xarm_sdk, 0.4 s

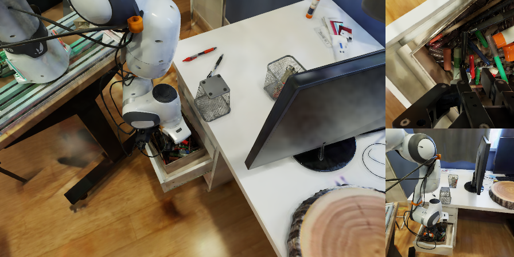R 353 163 -238, 2 0 -100, -58 82 -1, 25. Camera 680 -92 681, -30 35 -89, 75 67 1
arm.set_servo_cartesian([353.0, 163.5, -237.6, -179.3, 0.7, -144.9])
arm.set_gripper_position(237)

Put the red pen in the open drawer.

arm.set_servo_cartesian([332.9, 162.3, -119.1, -180.0, 0.0, -142.5])
arm.set_gripper_position(227)
